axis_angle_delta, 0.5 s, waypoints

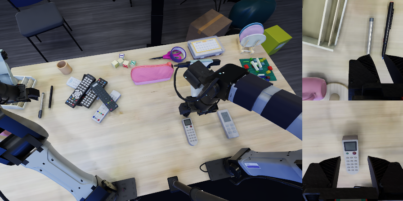R 231 -137 97, 2 3 -100, -4 -100 -3, 56. L 444 556 79, 27 4 -96, 3 -100 -3, 32. Camera 71 74 661, 40 -8 -91, -19 -98 0

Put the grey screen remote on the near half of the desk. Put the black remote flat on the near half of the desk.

right position: 16.4 -8.0 -0.2; rotation: -0.87 -0.47 0.13 6.9; gripper: 7.6
left position: -1.1 -19.4 2.7; rotation: -0.27 0.50 0.82 23.0; gripper: 6.0
